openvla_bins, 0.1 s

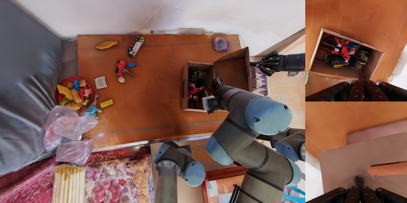R 517 -193 627, -73 -16 67, -34 93 -16, 0. L 271 -55 549, 9 -30 95, -30 -92 -26, 0. Camera 849, 10 -13 -99

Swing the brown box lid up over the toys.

126 128 127 128 128 128 0 128 127 128 128 128 130 1
